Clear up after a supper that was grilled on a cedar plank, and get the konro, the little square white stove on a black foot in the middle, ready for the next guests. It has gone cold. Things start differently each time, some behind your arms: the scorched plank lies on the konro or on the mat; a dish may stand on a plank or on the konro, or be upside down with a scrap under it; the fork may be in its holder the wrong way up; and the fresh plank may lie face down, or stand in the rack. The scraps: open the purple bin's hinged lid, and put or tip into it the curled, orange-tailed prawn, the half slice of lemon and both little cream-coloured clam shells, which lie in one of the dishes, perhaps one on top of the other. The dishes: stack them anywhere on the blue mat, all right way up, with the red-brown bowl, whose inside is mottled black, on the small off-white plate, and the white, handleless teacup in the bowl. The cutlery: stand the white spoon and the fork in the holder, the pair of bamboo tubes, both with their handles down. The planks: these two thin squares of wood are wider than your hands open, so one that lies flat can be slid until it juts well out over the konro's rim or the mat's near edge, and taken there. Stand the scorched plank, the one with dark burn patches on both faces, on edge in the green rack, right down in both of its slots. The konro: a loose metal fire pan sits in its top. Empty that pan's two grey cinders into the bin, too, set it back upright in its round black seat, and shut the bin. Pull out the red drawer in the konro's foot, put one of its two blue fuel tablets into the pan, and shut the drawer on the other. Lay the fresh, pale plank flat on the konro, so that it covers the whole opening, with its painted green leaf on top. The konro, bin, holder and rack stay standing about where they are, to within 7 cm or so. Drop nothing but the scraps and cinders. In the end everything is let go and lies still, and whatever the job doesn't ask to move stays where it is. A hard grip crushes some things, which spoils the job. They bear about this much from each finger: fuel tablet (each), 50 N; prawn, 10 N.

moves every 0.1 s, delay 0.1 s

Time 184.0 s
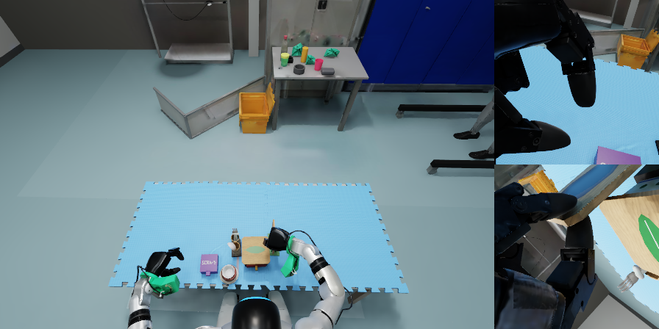C551 R522755353500586551400497505006e564720295 L427741324543588522474535410026e420712257

R503522497498500497498 L500500500500500500505
R505521495497501496498 L500500500500500500505
R506520494496501495498 L500500500500500500505
R507519494495501495498 L500500500500500500505
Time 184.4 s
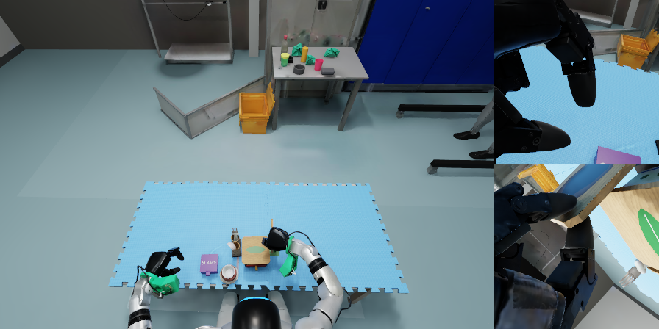C551 R521755354496585553400493504006e563721295 L427741324543588522474535410026e420712257

R507519493495501494498 L500500500500500500505
R507519493495501494498 L500500500500500500505
R507519493495501494498 L500500500500500500505
R508519493495501494498 L500500500500500500505
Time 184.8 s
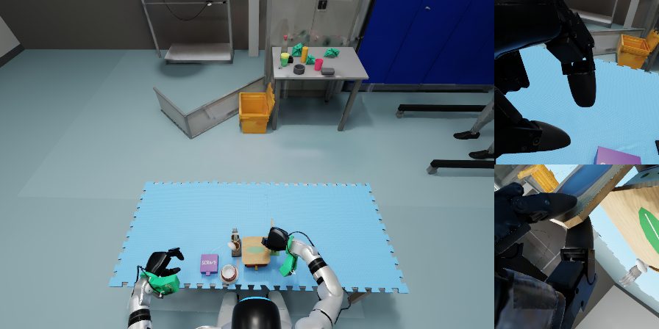C551 R520755354496585553400493504006e563721295 L427741324543588522474535410026e420712257

R508519493495501494498 L500500500500500500505
R508514493495501494498 L500500500500500500505
R508510492495501494498 L500500500500500500505
R508505492495501494498 L500500500500500500505
R507499493495501495498 L500500500500500500505
R505496494496500496498 L500500500500500500505
R502492496 L500500500500500500505
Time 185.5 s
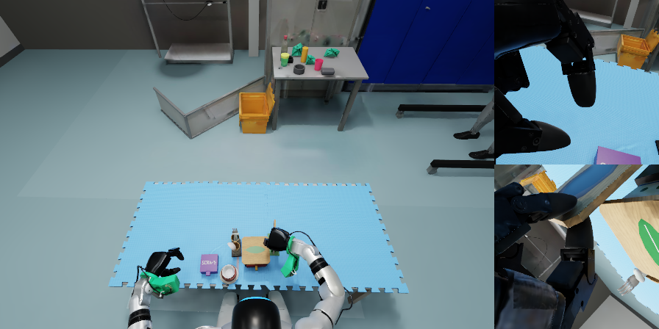C551 R523755352502587549400499506006e564720295 L427741324543588522474535410026e420712257

R500493498 L500500500500500500505
R499497498 L500500500500500500505
hold
hold
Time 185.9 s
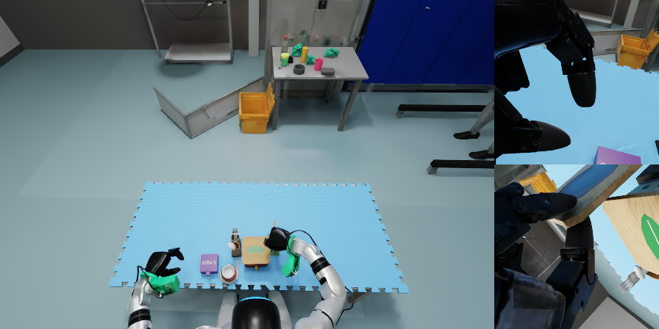C551 R523753352502587549400500506006e565719294 L427741324543588522474535410026e420712257

hold
hold
hold
hold
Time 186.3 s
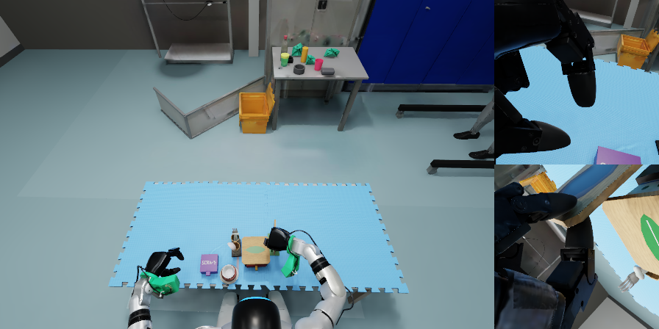C551 R523754351503587549400500506006e565719295 L427741324543588522474535410026e420712257

hold
R500500500500499500498
R499501500500498500498
R500502501
R500505501
R500507500
R499507500
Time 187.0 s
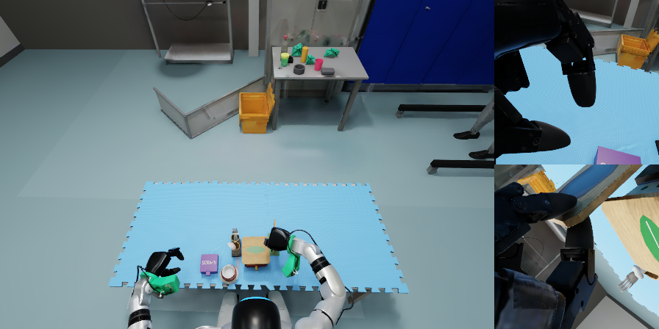C551 R523754352502587549400499504006e564719295 L427741324543588522474535410026e420712257

R500508500
R500510500
R501511499
R501512499
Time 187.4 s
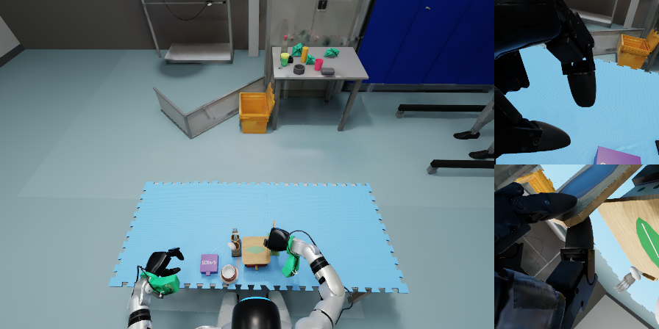C551 R523756352501587549400499504006e564720295 L427741324543588522474535410026e420712257

R501510499
R500510500
R500511500
R501511499
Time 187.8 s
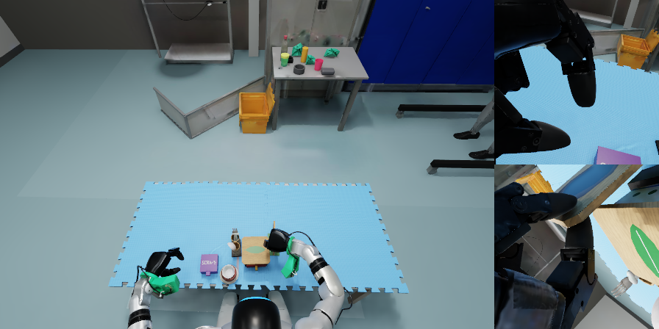C551 R523758352502587549400499504006e563721295 L427741324543588522474535410026e420712257

R501511499
R500511499
R500509499
R501506499
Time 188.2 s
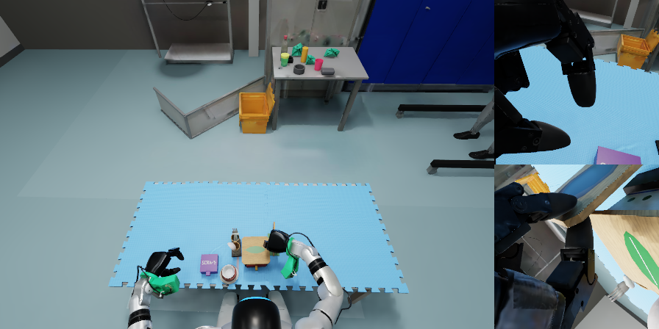C551 R523760352502587549400499504006e563722295 L427741324543588522474535410026e420712257

R501505498
R500505498
R500504499
R500503499
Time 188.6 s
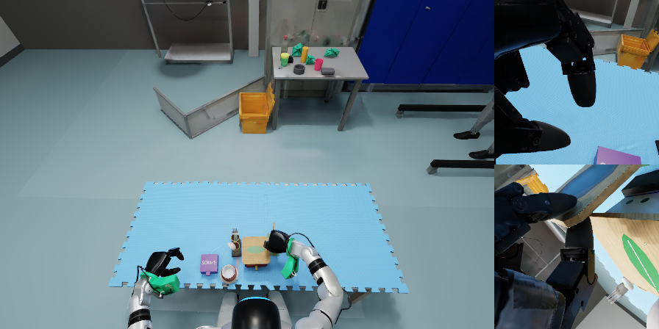C551 R523761352502587549400499504006e563722295 L427741324543588522474535410026e420712257

R500503499
R500502499
hold
hold
